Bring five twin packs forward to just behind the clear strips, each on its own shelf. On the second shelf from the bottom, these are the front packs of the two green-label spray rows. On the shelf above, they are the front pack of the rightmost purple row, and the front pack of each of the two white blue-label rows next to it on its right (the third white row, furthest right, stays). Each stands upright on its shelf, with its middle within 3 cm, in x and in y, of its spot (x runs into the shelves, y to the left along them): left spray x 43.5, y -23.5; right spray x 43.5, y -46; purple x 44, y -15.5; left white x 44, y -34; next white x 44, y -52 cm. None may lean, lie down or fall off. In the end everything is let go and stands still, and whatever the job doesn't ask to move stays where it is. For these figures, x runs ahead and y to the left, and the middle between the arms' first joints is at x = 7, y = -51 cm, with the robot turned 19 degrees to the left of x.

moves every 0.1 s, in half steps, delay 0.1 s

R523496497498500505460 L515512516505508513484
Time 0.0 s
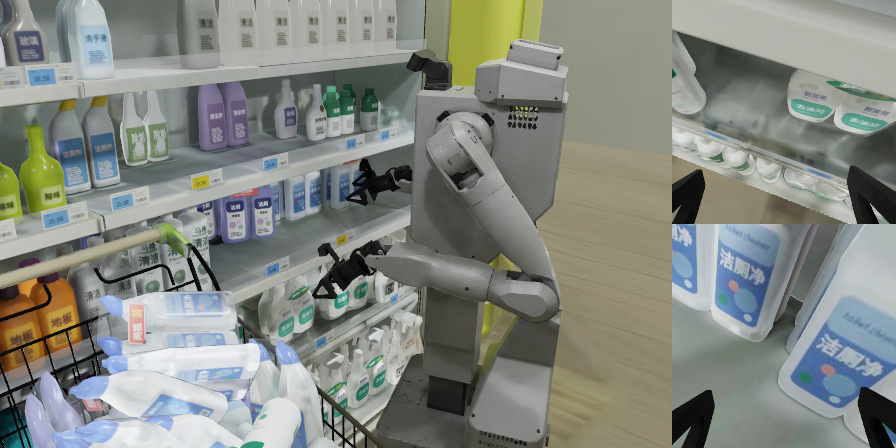C520 R515658767413534536526470592090e663680723 L492695644429563530537496593089e634671590

R546490492497500510460 L530526531510516524484
R566494489496500510460 L554550543514526529492
R572496482494500511472 L564568541514528529500
R575494483492500512489 L562562546518530534500
R577494487492500512500 L561562549520530533500
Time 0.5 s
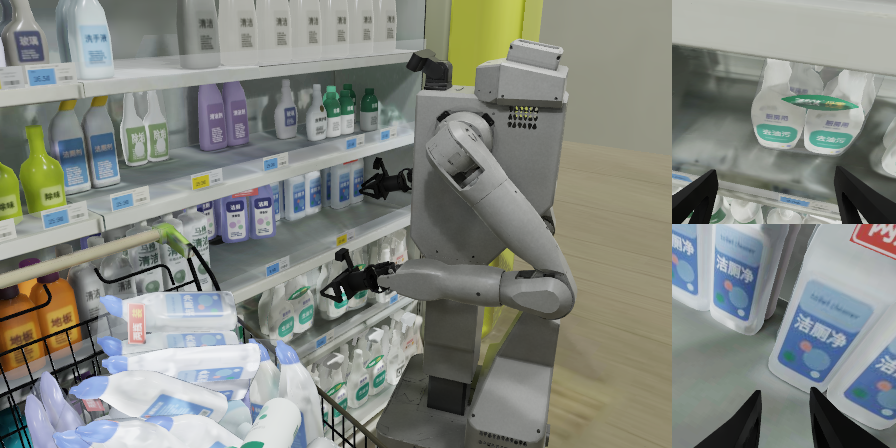C520 R529655767410525536530474592027e676673714 L501701656422534553555496583073e638665581

R577492487492500512500 L557560546522528532500
R576492485492500512500 L554556549522528534500
R563494486493498509500 L551552557525528531500
R551498488494498507500e535452426 L545552564527528530500e443538497
R529500491e507480437 L529538562524524523500e439542505
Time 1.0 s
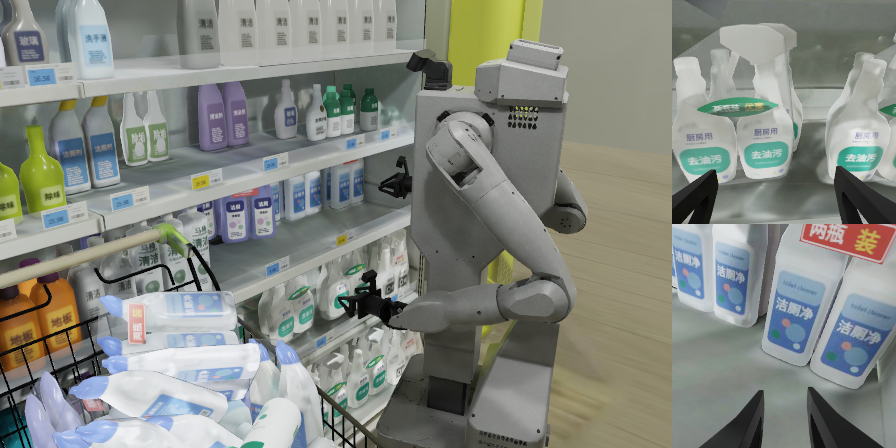C520 R544652765408518534530481593027e691661701 L515712670433496574575499567073e634666577

R511498496 L519532557517520517500
R500498496 L503514529510510509500
R498496494 L496506510
R498496494
R498496494 L504504499
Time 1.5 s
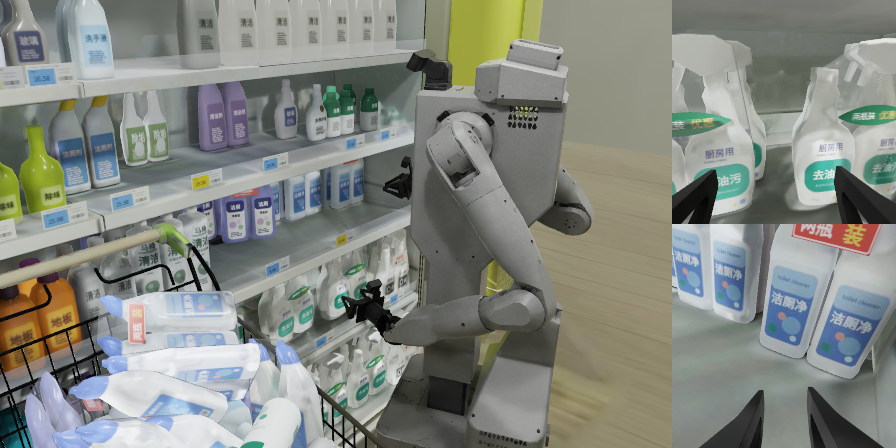C520 R546653765408518536532482593027e691659694 L517716678442485580581501559073e626672578

R499498496 L504502499
L504502500
Re496502491
Re496502491
hold
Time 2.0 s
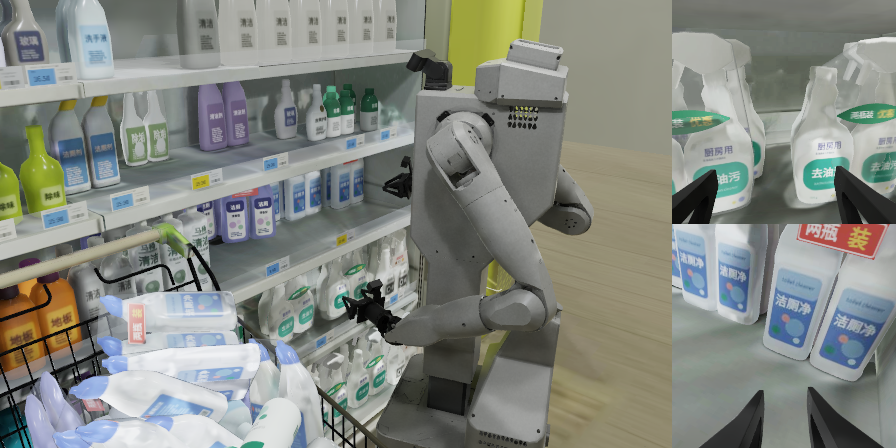C520 R546652764408517534531482593027e691659694 L517716678442485580581500559073e626672578

hold
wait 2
L492500529500508500500
L485500560500518500500
L471496600501530502500
L457488612501534504500
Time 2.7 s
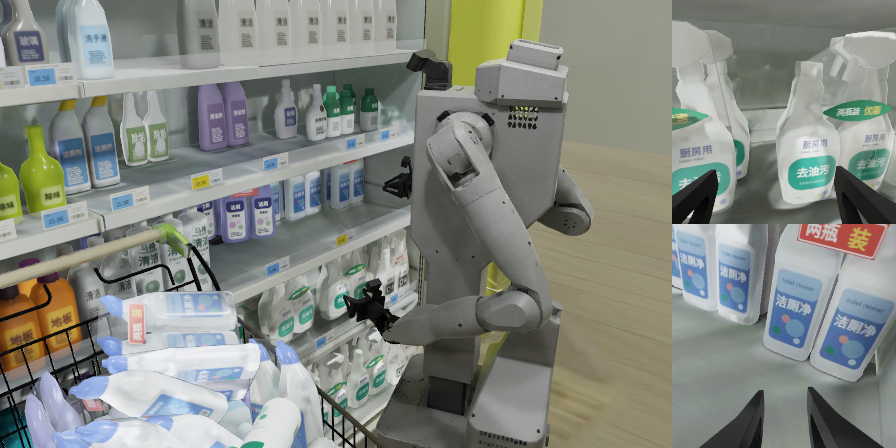C520 R546652764408517534531482593027e691659694 L518717688451486586587498549073e621675580

L459488581501524504500
L466492565499518503500
L476498563499518503500
L490504540498514501500
L491500516
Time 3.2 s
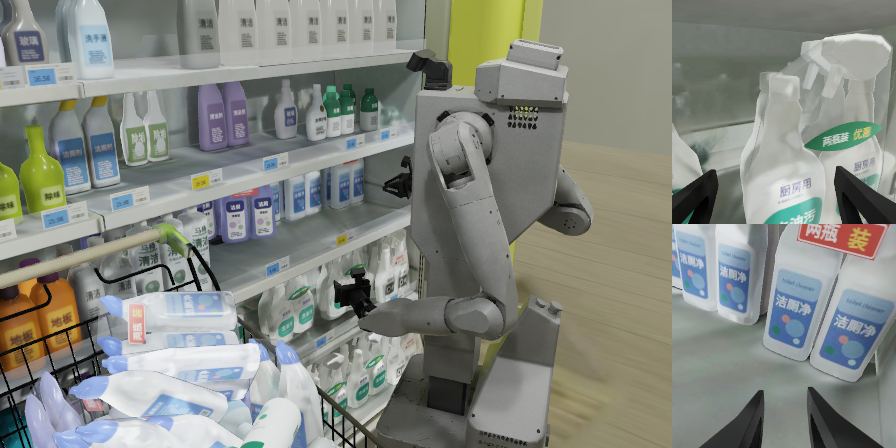C520 R546652764408517534531482593027e691659694 L512715704467485593594500534073e606683586

L494498500
L497502497
hold
hold
L491494516507498501500
L486486534515500505500
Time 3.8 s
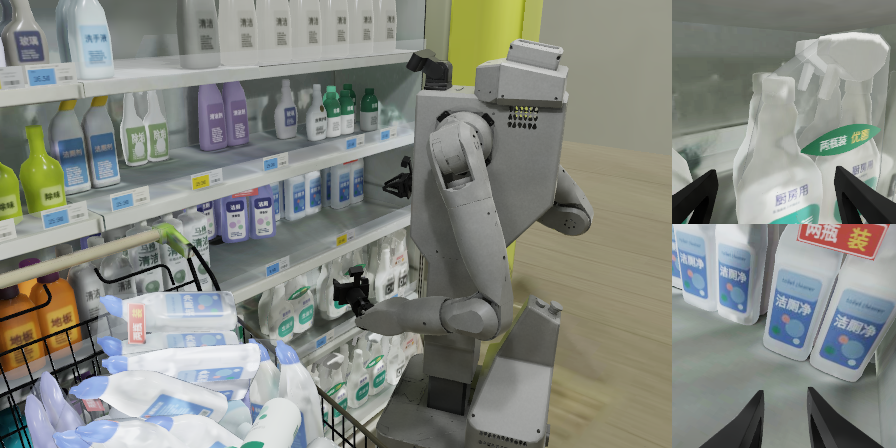C520 R546652764408517534531482593027e691659694 L511715705468484593595501533073e603684589

L480482551520500507500
L473470567523500508500
L475474562517500506500
L478480552512500504500
L482492542505500502500
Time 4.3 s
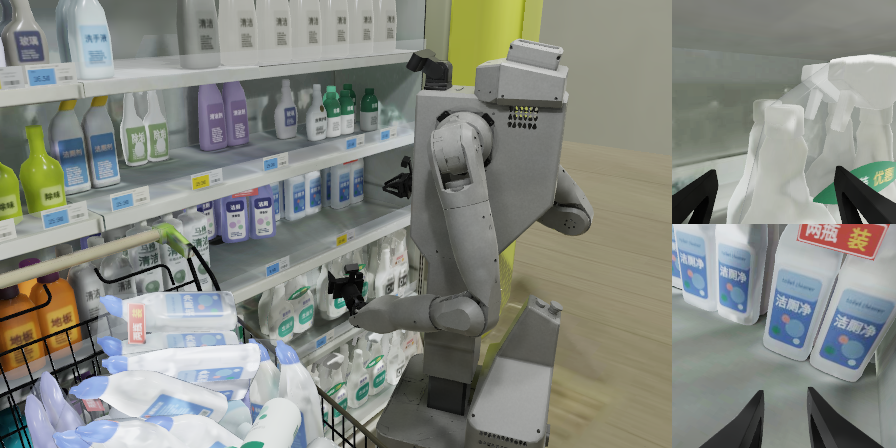C520 R546652764408517534531482593027e691659694 L506711717469470590594500533073e598687599

L484494541
L488498535
L492498533e496504538
L496498523502500499460e503502529
L500494515502500499460
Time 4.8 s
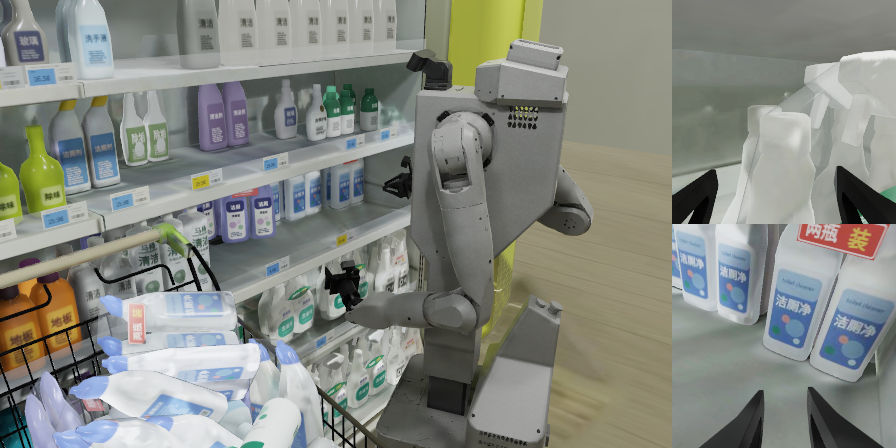C520 R546652764408517534531482593027e691659694 L505711724469469590594500533060e595689605

L498496505501500502460
L498498501501500502460
L498498501500500500460
L498498501500500500460
L498484501
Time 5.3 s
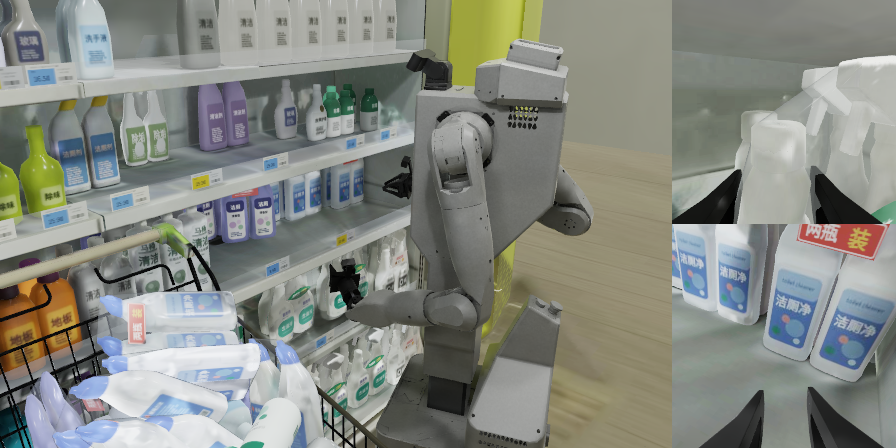C520 R546652764408517534531482593027e691659694 L505710725468468589594499533042e596689607

L498472501
L500468500
L500462500
L500464500506500504490
L496468501506498504490
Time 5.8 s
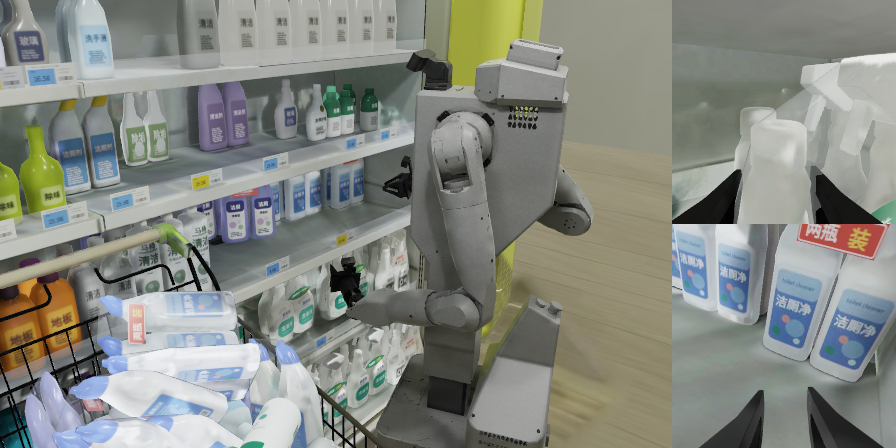C520 R546652764408517534531482593027e691659694 L505711724469473591595499532042e597688605

L495468504506498504490
L497470503508500503490
L497470503508500503490
L494470502508498503490
L492472501508498503490
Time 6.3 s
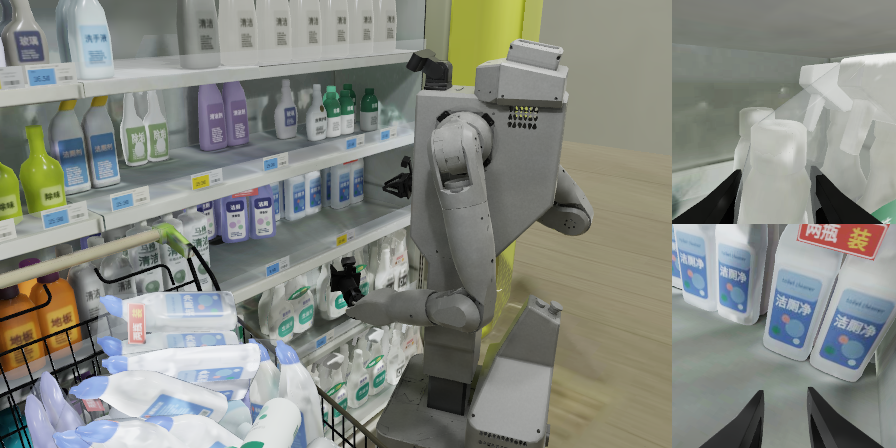C520 R546652764408517534531482593027e691659694 L505710724469473591595499532042e597688605

L494474502508498503490
L494478502505498502490
L494484502
L497490503
L499496503
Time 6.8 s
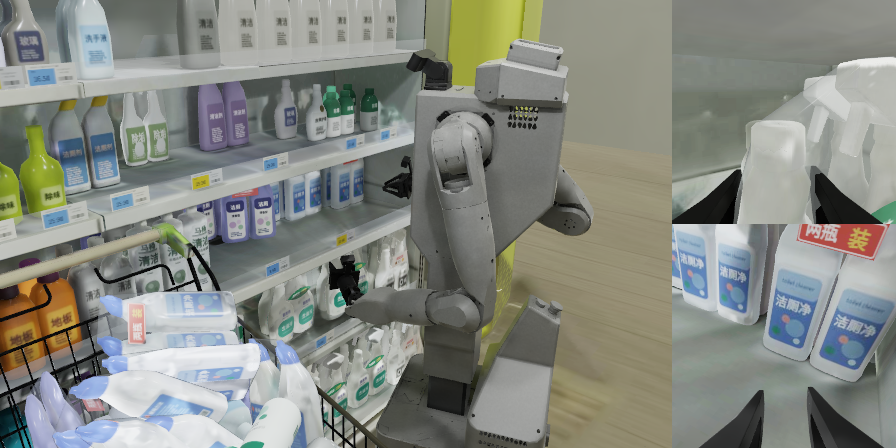C520 R546652764408517534531482593027e691659694 L504707724469471590594500533042e597688605

hold
L506504489
L513510478
L523510456500498500490
L533512437498496501490
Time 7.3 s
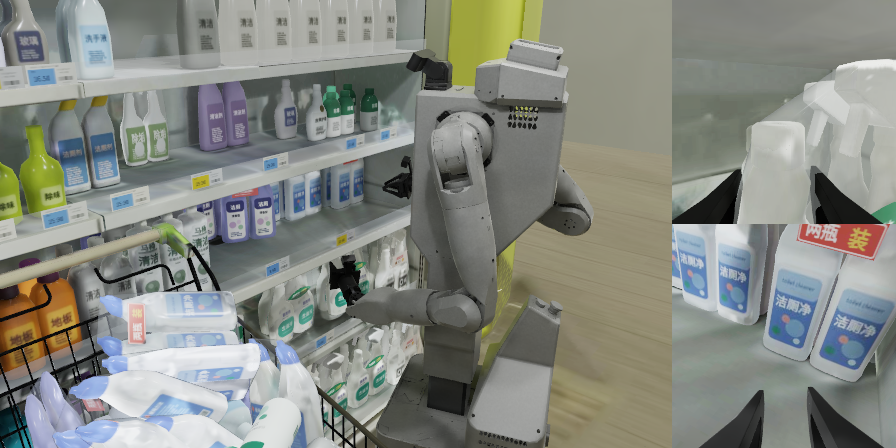C520 R546652764408517534531482593027e691659694 L506707721468469590594500533042e599688602

L537512431
L535512432
L525520454497498499490
L515524473e518494491
L506530489
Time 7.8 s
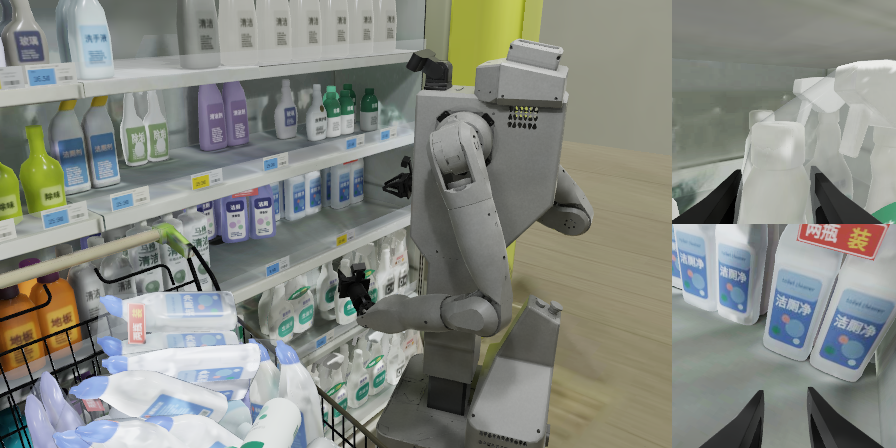C520 R546652764408517534531482593027e691659694 L511709708466469589593500536042e605685595

L506534498
L506532500
L506530500493502499490
L510528498493504499490
L510528498493504499490
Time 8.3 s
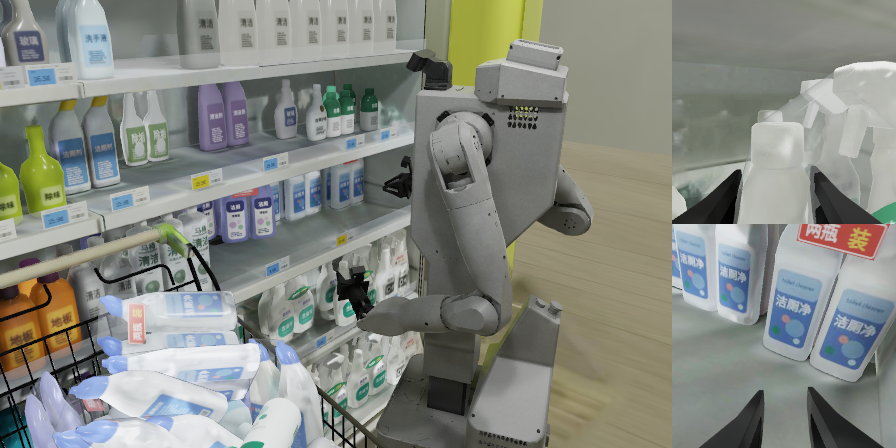C520 R546652764408517534531482593027e691659694 L511709708465466587593500537042e606685596

L510528498493504499490
L510528498491502499490
L510526498491502499490
L510524498493502499490
L510522498493504499490
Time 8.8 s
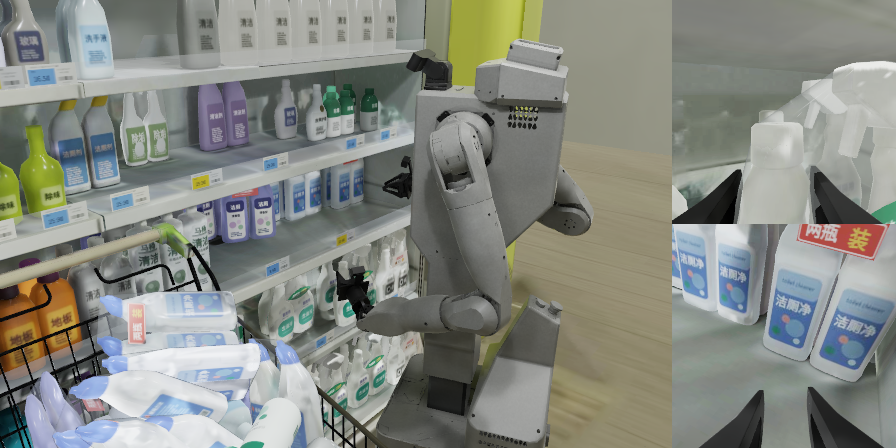C520 R546652764408517534531482593027e691659694 L510709708465466587593500538042e605685596

L506516498
L504512500
L505510502
L505510502
L505508502497502499531
L505506502497502499531
L504506500499500498528
L494494496506496498508
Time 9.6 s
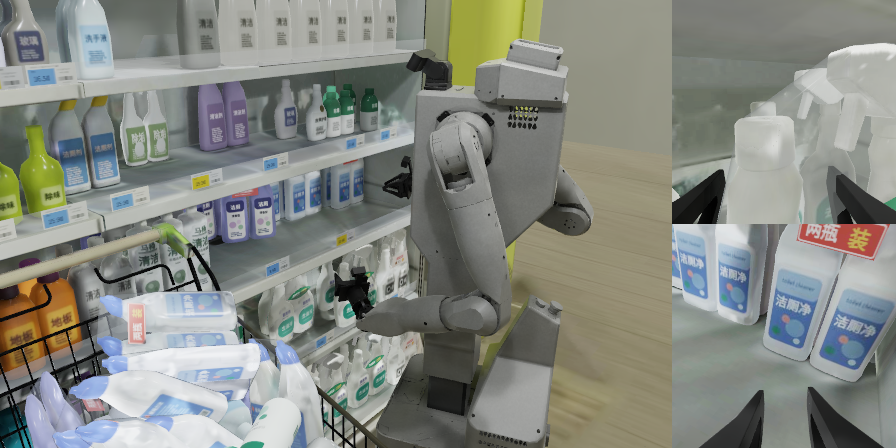C520 R546652764408517534531482593027e691659694 L512711710467469589594502535070e605685596

L494494496
L497498497
L497498497
L506498476
L516500455
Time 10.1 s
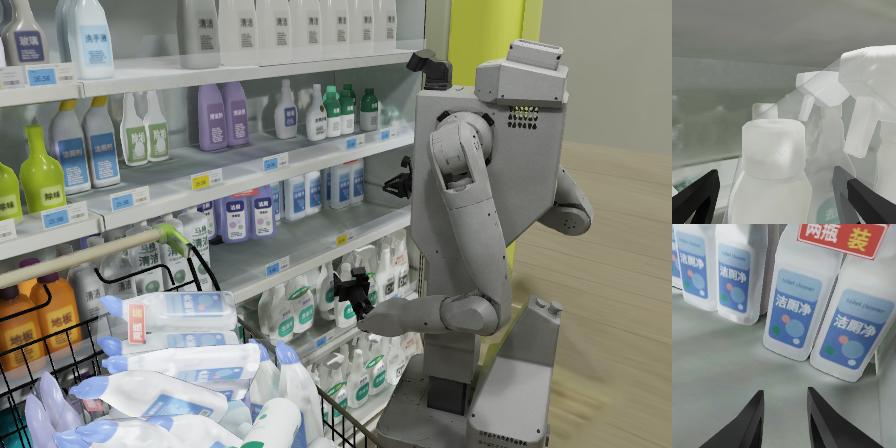C520 R546652764408517534531482593027e691659694 L511711709466467588593500536071e607684594

L527514433490500497500
L528526420483500494500
L497524422479490491500
L465518430479482491500e535480475
L429508431484472493500
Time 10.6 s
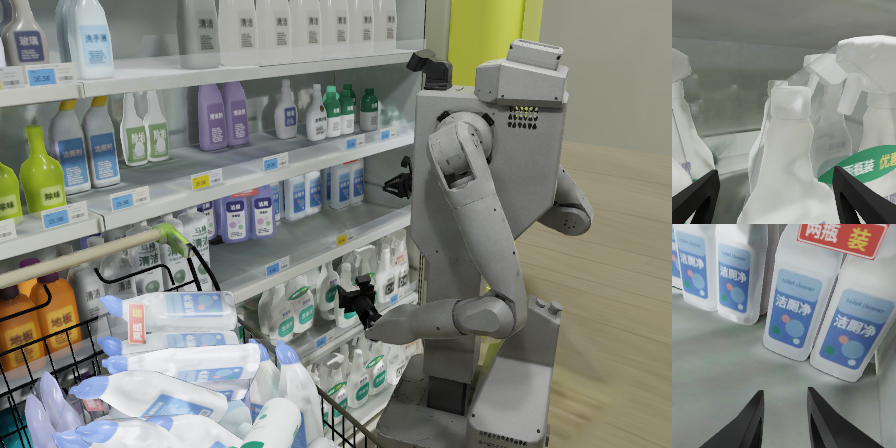C520 R546652764408517534531482593027e691659694 L512717690458482589591500542071e612681585

L409496433492464497500
L402494433497462499500
L404496433500462500500
L405498435500464500500
L403498435500464500500
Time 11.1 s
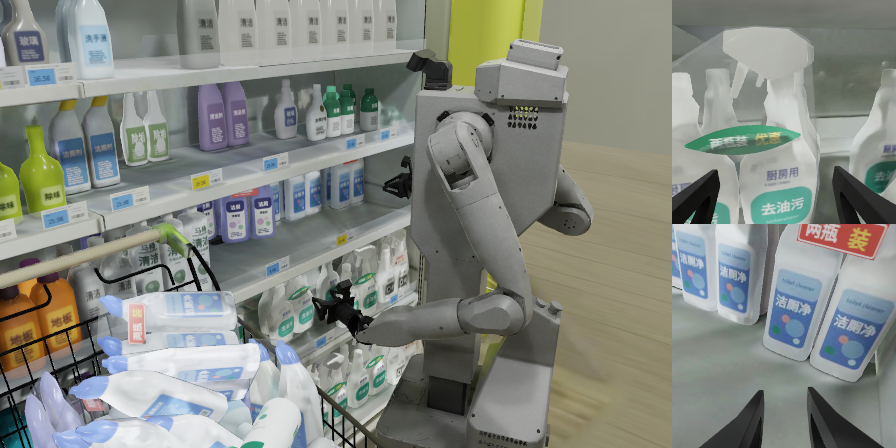C520 R546652764408517534531482593027e691659694 L488716672431485571572500569071e614681588

L422500449500472500500
L439500462502478499500
L470500484500490500500
L491500499
L502500506
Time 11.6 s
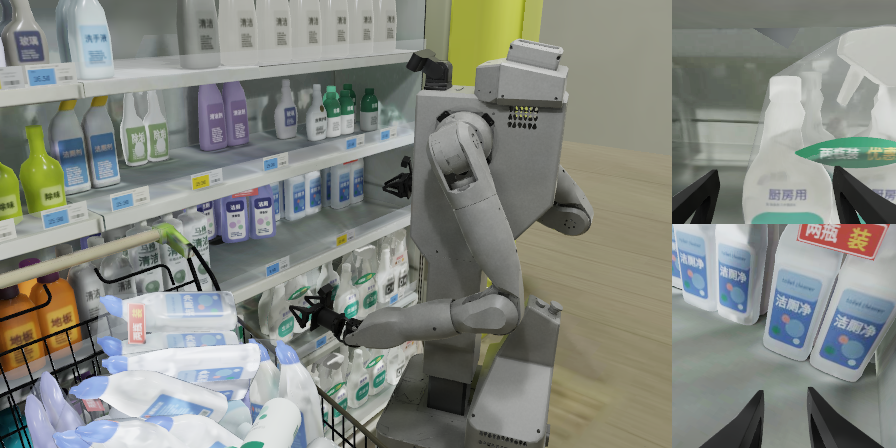C520 R546652764408517534531482593027e691659694 L474715662420485558559500581071e612683593

L501502504
L501500504
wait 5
L486494512505500507500
L468486523509500512500
L454480536513500516500
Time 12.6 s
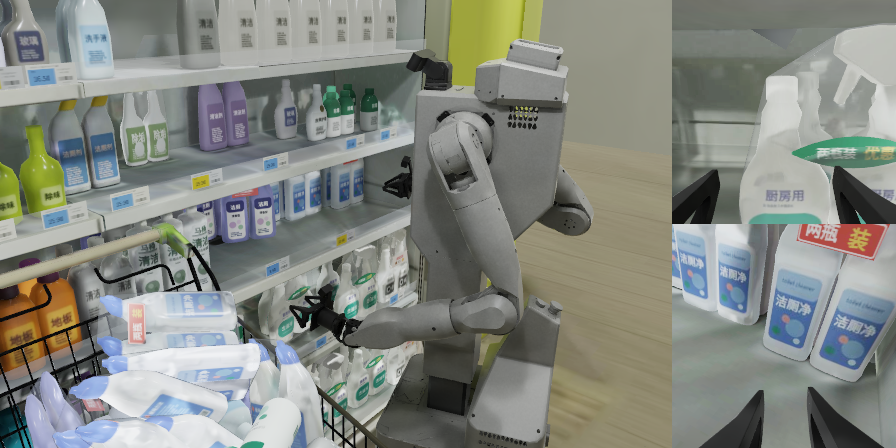C520 R546652764408517534531482593027e691659694 L473716664421482559560501580071e609684595

L445468539516498519500
L449474533512498514500
L455486529507498508500
L462492524504500505500
L466498522
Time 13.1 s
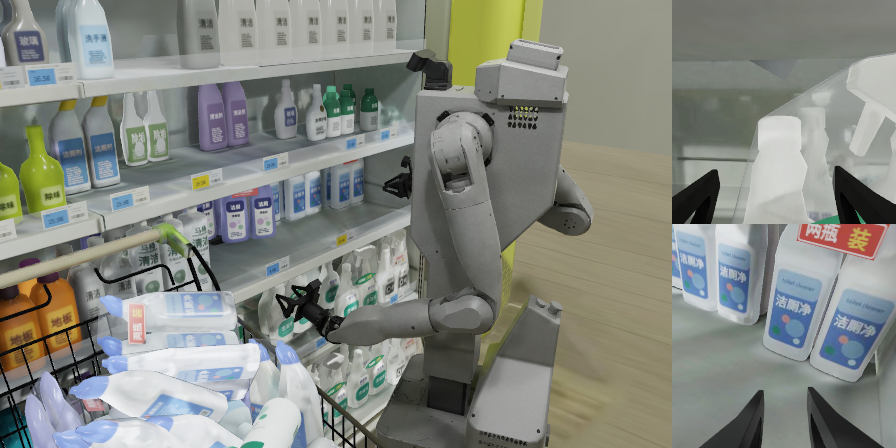C520 R546652764408517534531482593027e691659694 L463710672424469556559501581071e598688603

L471498520
L474496517
L484498509500498500460
L491498504500498500460
L497500499500500500460
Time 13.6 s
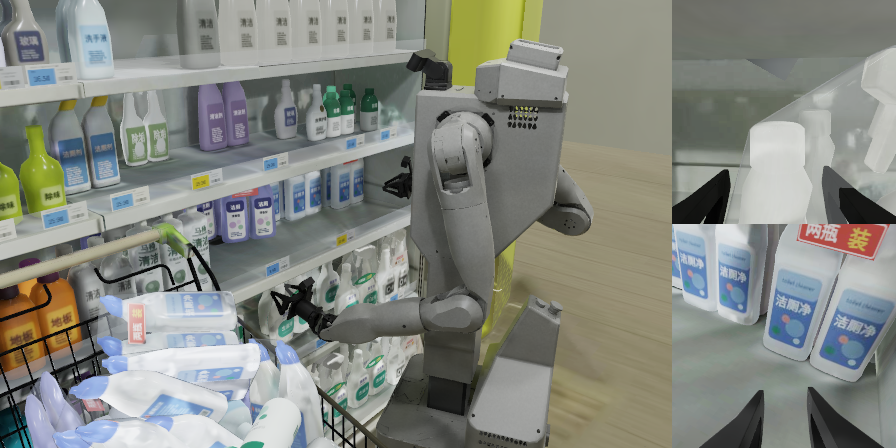C520 R546652764408517534531482593027e691659694 L458710676424468557560501580042e593689606

L497498497502500499460
L499500496502498499460
L499500496500498500460
L499486498
L499474498
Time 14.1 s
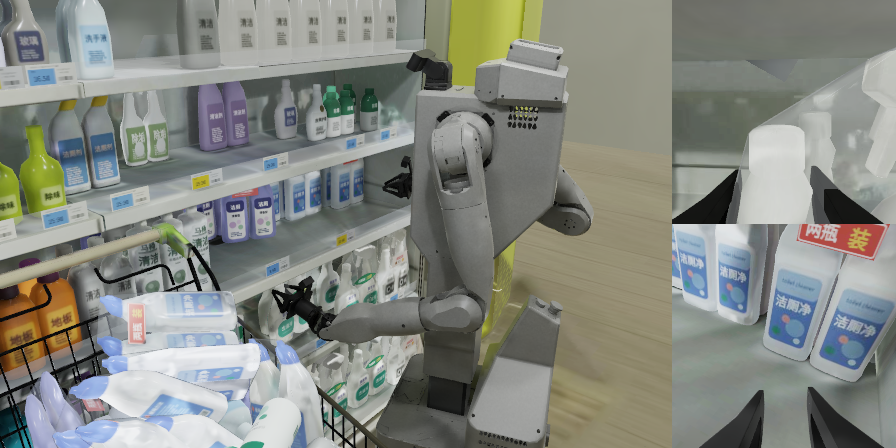C520 R546652764408517534531482593027e691659694 L457710676424468557560501580043e593689607

L499470498
L501464497
L499466498504500505490
L495472498504500505490
L493472499505500507490
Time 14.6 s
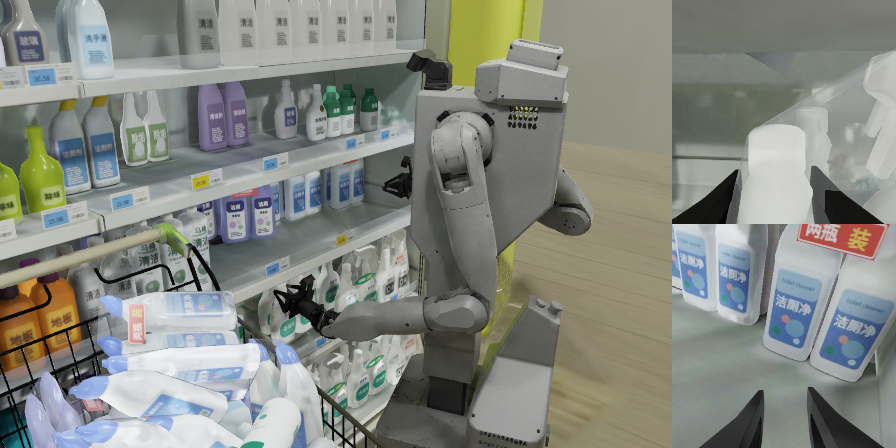C520 R546652764408517534531482593027e691659694 L459710676423473557560500580043e596689606

L493470499505498507490
L493470499507498506490
L494472500505500507490
L493472499505500507490
L493474499504498505490
L496476500504498505490
L496480500
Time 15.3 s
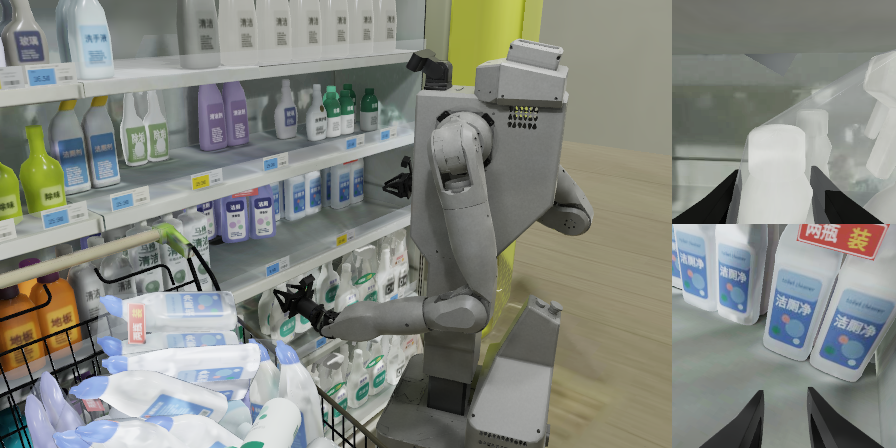C520 R546652764408517534531482593027e691659694 L459708676423472557560500580043e595689605

L498490501
L499496503
hold
L512504493500502500490
L523510487
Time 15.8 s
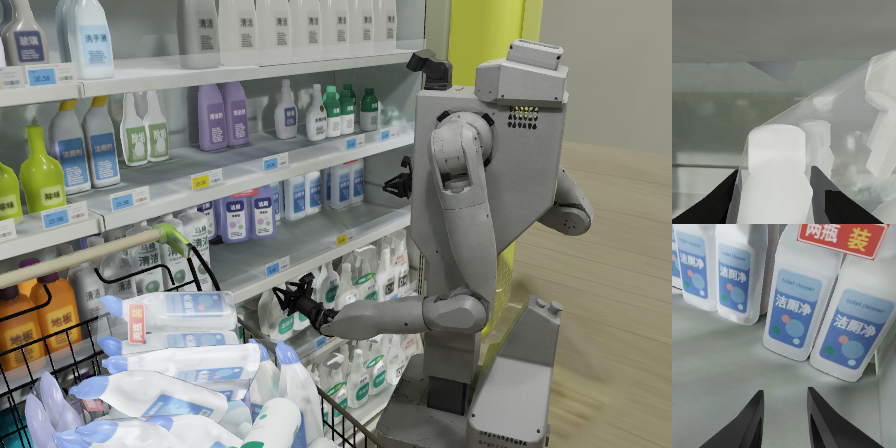C520 R546652764408517534531482593027e691659694 L458707676424470557560500580043e597688604

L545510471500508500490
L562512460499510498490
L570510455497512499490
L568512454497510499490
L544520465497506499490
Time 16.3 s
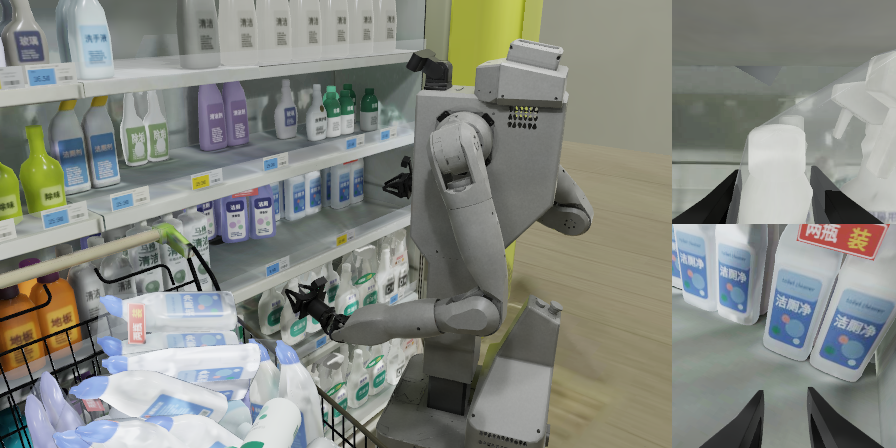C520 R546652764408517534531482593027e691659694 L470707671428469562566499575043e602686597

L526526479
L506530489e507500512
L503532497e502504521
L501528497
L502526499498500494490
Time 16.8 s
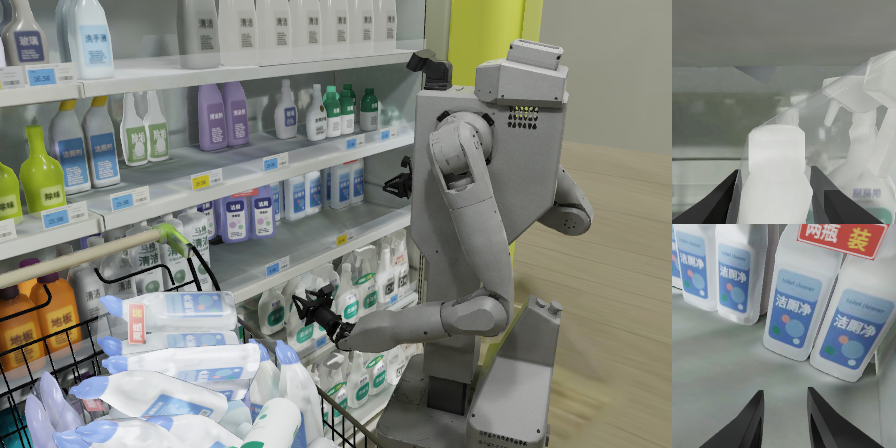C520 R546652764408517534531482593027e691659694 L474710667430466563567501574043e605685595

L506526498495502493490
L506526498495502493490
L506526498495502493490
L506526498495500493490
L504524499498500494490
L506522498498502494490
L504520499496500495490
L503514497
L502512499
